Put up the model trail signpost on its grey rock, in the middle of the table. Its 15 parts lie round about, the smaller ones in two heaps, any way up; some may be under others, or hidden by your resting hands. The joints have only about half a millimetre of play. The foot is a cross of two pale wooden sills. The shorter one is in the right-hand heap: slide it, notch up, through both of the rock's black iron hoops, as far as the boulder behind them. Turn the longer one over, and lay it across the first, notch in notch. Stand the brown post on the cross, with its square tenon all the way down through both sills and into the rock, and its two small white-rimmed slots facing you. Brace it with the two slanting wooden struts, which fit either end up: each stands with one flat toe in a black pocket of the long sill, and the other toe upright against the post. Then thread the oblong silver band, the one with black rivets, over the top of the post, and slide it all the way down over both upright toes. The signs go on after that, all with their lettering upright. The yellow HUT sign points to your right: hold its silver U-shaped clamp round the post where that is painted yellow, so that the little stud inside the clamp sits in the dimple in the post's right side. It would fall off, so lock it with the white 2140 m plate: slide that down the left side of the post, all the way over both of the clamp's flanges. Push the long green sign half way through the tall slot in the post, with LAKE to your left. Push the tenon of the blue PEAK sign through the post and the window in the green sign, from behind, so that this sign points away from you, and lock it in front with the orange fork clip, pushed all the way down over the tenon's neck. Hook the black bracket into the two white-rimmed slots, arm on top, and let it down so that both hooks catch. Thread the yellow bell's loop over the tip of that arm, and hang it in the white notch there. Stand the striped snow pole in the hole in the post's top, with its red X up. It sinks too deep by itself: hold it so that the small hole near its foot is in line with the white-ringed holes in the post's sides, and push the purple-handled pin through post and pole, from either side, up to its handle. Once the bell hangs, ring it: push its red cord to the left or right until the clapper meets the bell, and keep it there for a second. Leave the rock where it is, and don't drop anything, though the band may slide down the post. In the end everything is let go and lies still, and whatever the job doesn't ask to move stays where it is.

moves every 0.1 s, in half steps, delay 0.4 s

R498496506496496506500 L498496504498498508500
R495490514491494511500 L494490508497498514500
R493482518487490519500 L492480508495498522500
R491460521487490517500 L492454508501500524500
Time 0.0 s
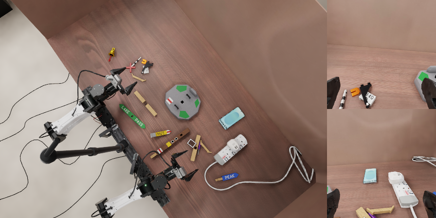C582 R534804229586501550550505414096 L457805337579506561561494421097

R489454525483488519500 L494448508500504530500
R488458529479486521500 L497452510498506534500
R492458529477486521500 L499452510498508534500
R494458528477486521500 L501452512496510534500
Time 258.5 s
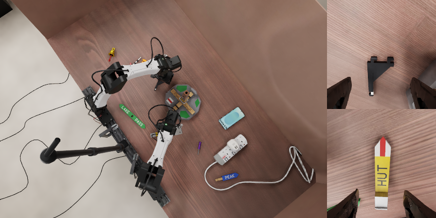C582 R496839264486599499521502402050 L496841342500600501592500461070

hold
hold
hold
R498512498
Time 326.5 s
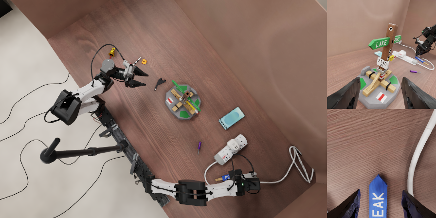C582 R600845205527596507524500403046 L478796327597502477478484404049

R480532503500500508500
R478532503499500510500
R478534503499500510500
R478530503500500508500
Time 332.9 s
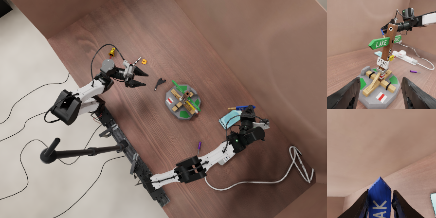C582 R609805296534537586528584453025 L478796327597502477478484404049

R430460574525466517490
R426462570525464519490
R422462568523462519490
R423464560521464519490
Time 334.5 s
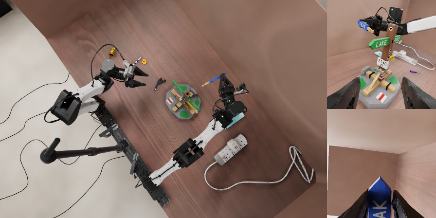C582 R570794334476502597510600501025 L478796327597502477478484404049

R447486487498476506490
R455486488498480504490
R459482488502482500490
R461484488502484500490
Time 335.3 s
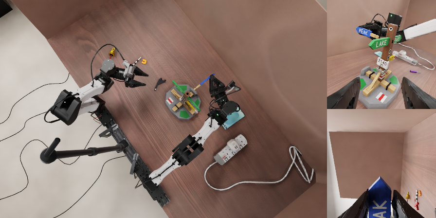C582 R558799333459499591497600500025 L478796327597502477478484404049

R471472492502488498490
R476470493504490496490
R478466493504490496490
R478466493504490496490
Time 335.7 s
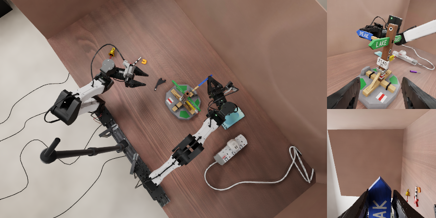C582 R556802333458498591496600500025 L478796327597502477478484404049

R478466493504490494490
R480466495504492494490
R486470495506494494490
R492480496504498496490
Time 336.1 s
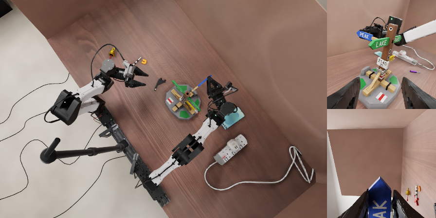C582 R555803332457499590495600499025 L478796327597502477478484404049

R500496498
R502504500
R502504500
R502504500
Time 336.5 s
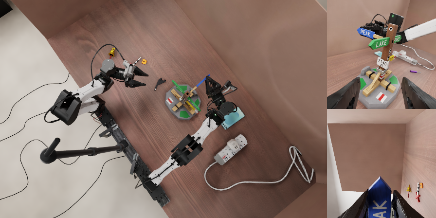C582 R553798332453498588497600501025 L478796327597502477478484404049

hold
hold
hold
R502500496
R501498490502502502490
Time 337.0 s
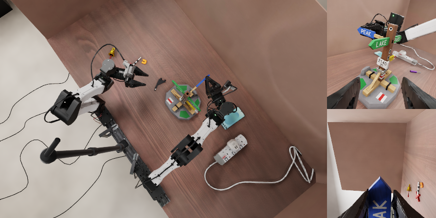C582 R553798332453498588497600501025 L478796327597502477478484404049

R499496488
R497494488
R499490490
R502488492
R502490492
R502492494
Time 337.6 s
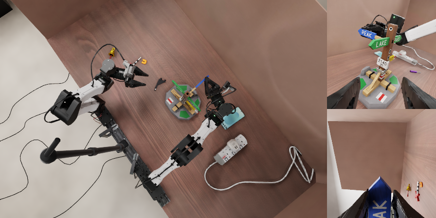C582 R552799331453497588497600502025 L478796327597502477478484404049

R504494494
R504492496
R504492496
R504492496
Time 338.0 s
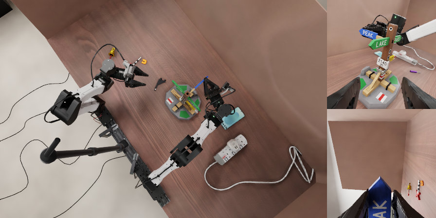C582 R551799330453497588497600501025 L478796327597502477478484404049

R504490494
R504492496
R502496496
hold
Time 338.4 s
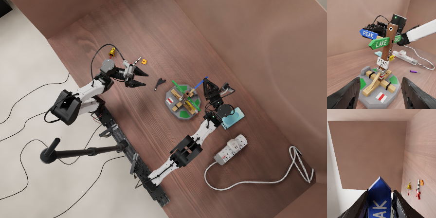C582 R550799329453497588496600501025 L478796327597502477478484404049

R502500498
R502498498
R502498496
R502496496
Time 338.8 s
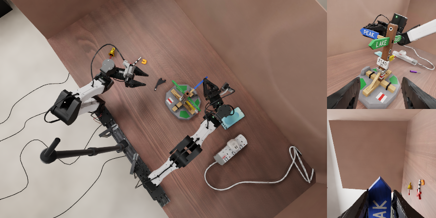C582 R550798329453497588497600502025 L478796327597502477478484404049

R502498496
R502498496
R502498496
hold
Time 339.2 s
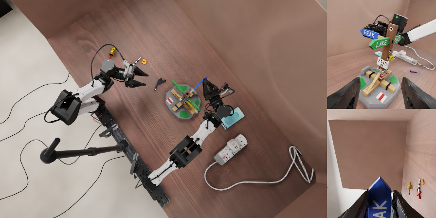C582 R549798328453497588496600502025 L478796327597502477478484404049

hold
hold
R504498500
hold
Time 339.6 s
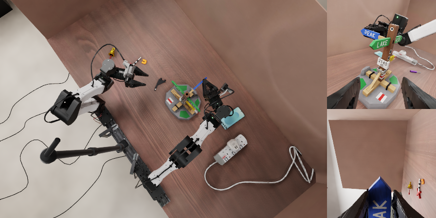C582 R549798328453497588496600502025 L478796327597502477478484404049

R494498502500498498509
R488496503
R486494501502496494500
R486494501502496492500
R486498501502496494500
R486498501502496494500
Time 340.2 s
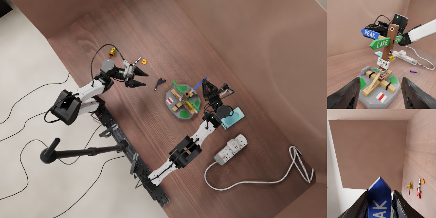C582 R549798328453497588496600502025 L478796327597502477478484404049

R486498501
R486498501
R486500501
R486502501
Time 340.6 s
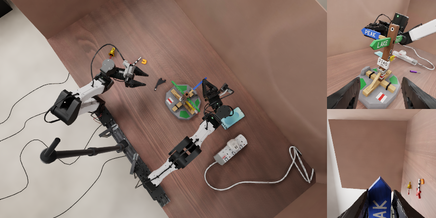C582 R548798328453497588498600502025 L478796327597502477478484404049

R488502501
R490502499
R492502498
R492502498
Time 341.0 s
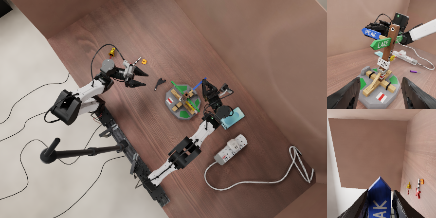C582 R548797327453498588499600502025 L478796327597502477478484404049

R490500499
R490500497
R492500496
R492500498
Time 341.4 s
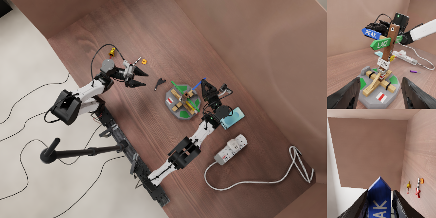C582 R547797327453498588499600502025 L478796327597503477478484404049

R492500498
R492498498
R492498498
R492498498
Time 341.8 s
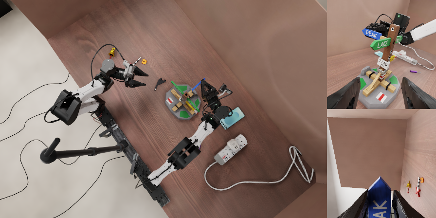C582 R547798327453498588499600502025 L478796327597503477478484404050

R492498498
R494498498
R494498498
R494498498
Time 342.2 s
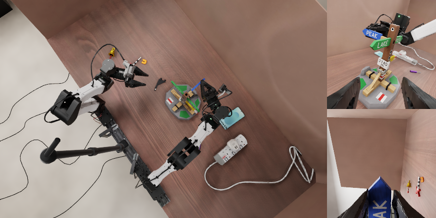C582 R546798326453498588498600501025 L478796327597503477478484404050

R492498498
R492500498
R492500496
R492500496
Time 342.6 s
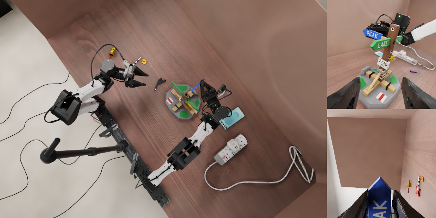C582 R546798326453498588499600501025 L478796327597503477478484404050

R492500496
R494500496
R494502496
R494502496
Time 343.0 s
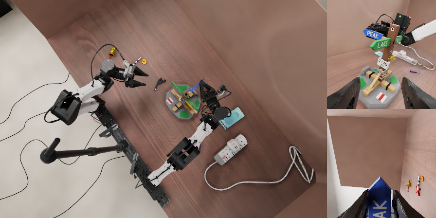C582 R545797326452498588499600502025 L478796327597503477478484404050

R496500498
hold
hold
hold
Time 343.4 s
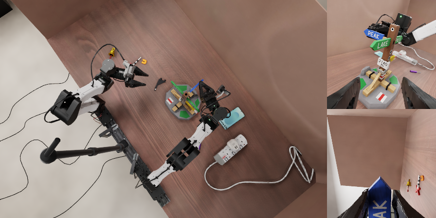C582 R544797325452498588499600502025 L478796327597503477478484404050

R496500500
R492500498
R490500499
R488500499
R490500497
R488500497
R488500497
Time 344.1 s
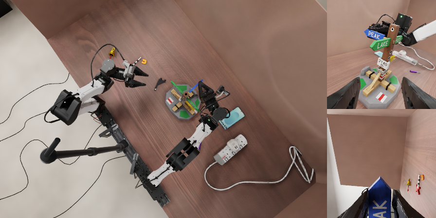C582 R543797324452498588499600502025 L478796327597503477478484404050

R490500495
R490500495
R490500495
R492500494
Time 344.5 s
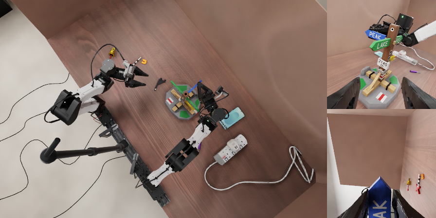C582 R542797324452498588500600502025 L478796327597503477478484404050

R492500494
R494500496
R494500498
R496500500
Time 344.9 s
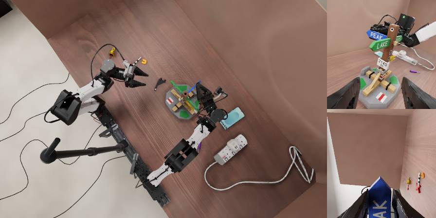C582 R541797323452498588500600502025 L478796327597503477478484404050

hold
R496500500
R496500500
hold
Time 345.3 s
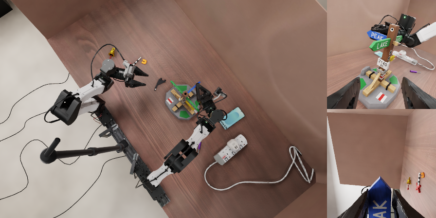C582 R540797322453498588500600502025 L478796327597503477478483404050

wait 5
R500500502500500500500
R502502502498502502500
R504502504
R506502504498504502500
R506502504
R506502504
R506502504
R506502504
R506502502
R506500502
R504502502
hold
hold
hold
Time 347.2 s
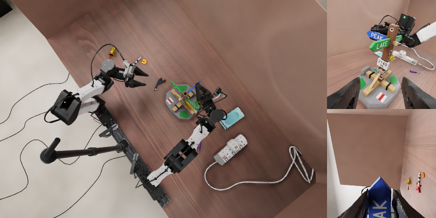C582 R540798322453498588499600502025 L478796327597503477478483404050

hold
hold
R502500500500502500525
R502500500500502500525
R502500500500500500513
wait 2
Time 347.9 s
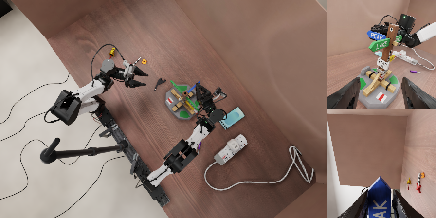C582 R540798322453498588499600501031 L478796327597503477478483404050

hold
hold
hold
hold
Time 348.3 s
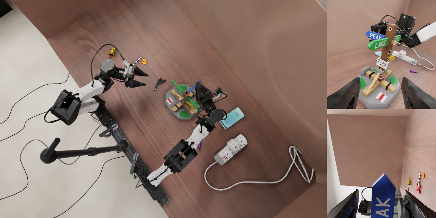C582 R540797323453498588499600502049 L478796327597503477478483404050

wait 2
R515500489500502500500 L515490515504496502506
R527500478500506500500 L530480530508494504506
R526500470 L541484558512486507500
R526502462 L544494574517480511500
R518500469 L536504562515482511500
R514498463 L532510564519480515500
R516496457500496500500 L534514568521480519500
R518496455 L532514566521482519500
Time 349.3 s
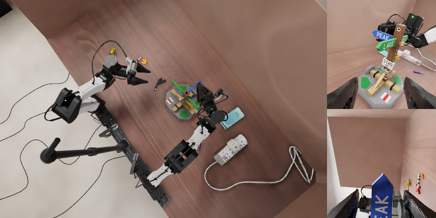C582 R543798321455498589499600501049 L482796332598508481483480403055

R525498451502502496500 L530522568523484525500
R527498448505506490500 L528530573524484531500
R522498459505506490500 L523520557523488523500
R529496454509510481500 L519522557527492525500
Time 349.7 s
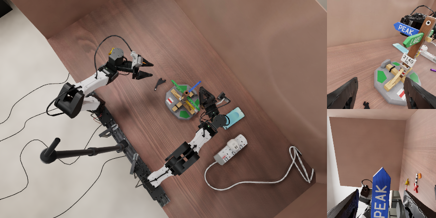C582 R545798316456498590500600502049 L486801343598520492496480402055

R535496448511514473500 L517532557524492533500
R540496436514518465500 L513542561526496539500
R542494430516520459500 L509544562528498542500
R532494432518518457500 L503542556528502542500
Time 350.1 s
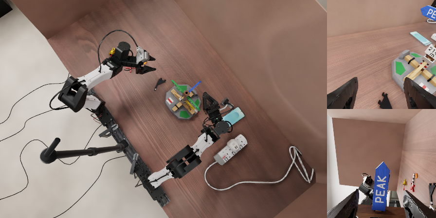C582 R550798310458498591504600504049 L488807352593536501507485401055

R520494435517518453500 L501540552529506544500
R509494439513518453500 L497540546527510545500
R503494442513520453500 L494538542527514545500
R501490444515520449500 L488536539525516545500
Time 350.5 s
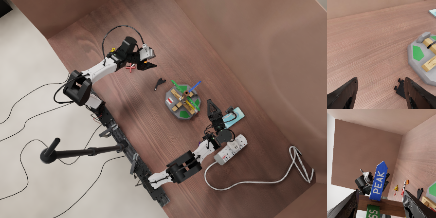C582 R556797300466498594520598509049 L488816360582557506513492401055

R501496444513522449500 L486534535523518545500
R501500444511524451500 L484532531520522543500
R499498444511524449500 L481530527516524543500
R499498444511524447500 L477526523514526543500
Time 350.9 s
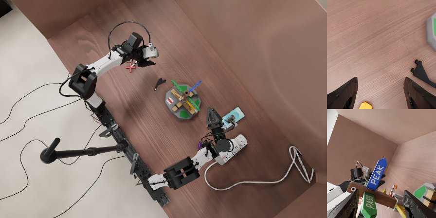C582 R556796291473498596542590514049 L485824365564576508511501401055

R497502446509524447500 L477524523514528541500
R495506446507524450500 L477520521512532541500
R493506446507524450500 L475518519510532541500
R493506446505524448500 L477516517508534538500
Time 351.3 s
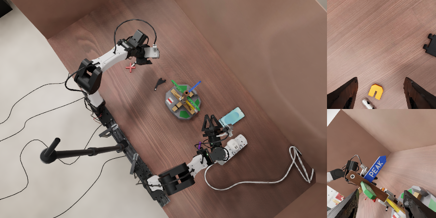C582 R554795282482497598564576514049 L480831368544590505501506400055

R491508448503526450500 L477512517508532536500
R489510449501526450500 L481514515506530530500
R489510451501524450500 L487516513505526526500
R496510464502518464500 L496512508505520516500
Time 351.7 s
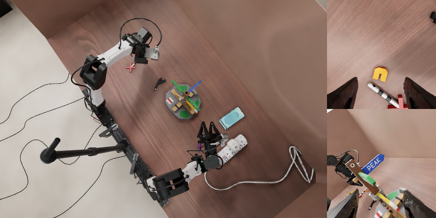C582 R551795274491497600582557509049 L474834370522597502487505401055

R498512472500516470500 L498518506503516512500
R499514474499516476500 L500522504501514510500
R496512472499516478500 L500528504501512510500
R501508478499512482500 L502522502500510508500
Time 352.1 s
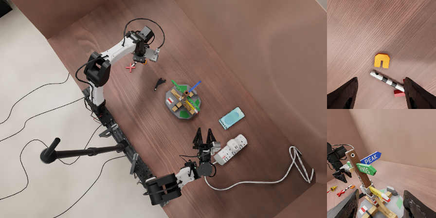C582 R548795266501496600594534501049 L469836371507600501474503403055

R501510482499512486500 L504514500500508506500
R501510482499512486500 L508510498500508504500
R499510480499512488500 L508510498498506502500
R501510480499512486500 L510508497498506502500
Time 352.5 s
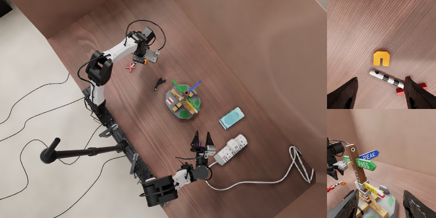C582 R546796263505496600598522496049 L467839371502600501470501405055

R499510480499512486500 L510508497
R501510482499510490500 L510504499
R503508486500508494500 L508498504
R505508490500506498500 L504496504
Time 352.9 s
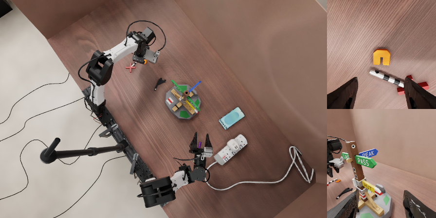C582 R545796261508496600599514492049 L467840372500600501468501405055

R506508492
R506508492
R506510492
R506508496
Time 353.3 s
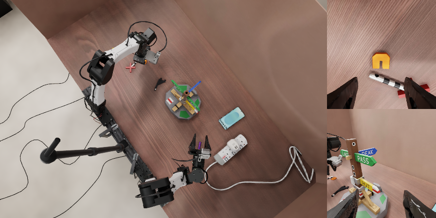C582 R544797259510495599599508490049 L468841371500600501466501406055

R504506498
R504506500
R502506500
R502506500
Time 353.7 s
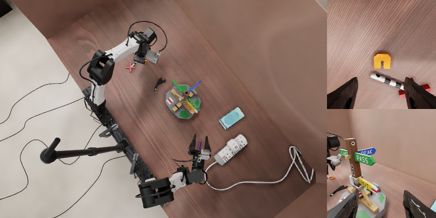C582 R544797259512495599599507489049 L468841372500600501466501406055

R502504500
R502504500
hold
hold
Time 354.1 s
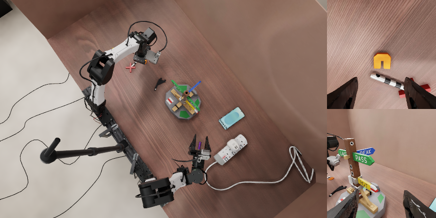C582 R544797258513495599599507488049 L468841372500600501466501406055

hold
hold
hold
L496512502
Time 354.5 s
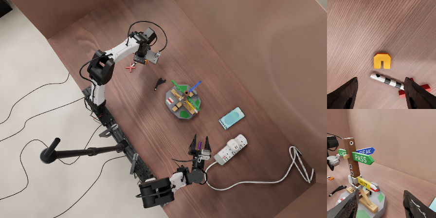C582 R544797258513495599599508488049 L468841372500600501466501406055

L492524506
L490532503
L486540499
L483542491
L483542487494500504500
L485532487494500504500
L485530489
